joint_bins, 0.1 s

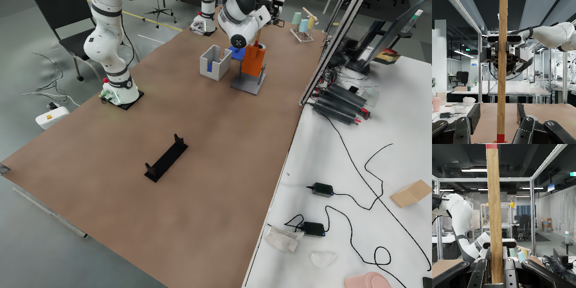R joints 21 23 5 -96 107 109 -124, 590 3 483, -1 99 12, 100 1 0, 17. L joints 7 29 -31 -106 -101 110 138, 591 72 381, 3 -99 16, -100 -3 1, 56. Camera 854 -1140 861, -21 54 -82, 89 45 7

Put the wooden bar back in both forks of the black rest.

128 127 128 130 127 129 131 1 128 118 129 120 130 131 124 164
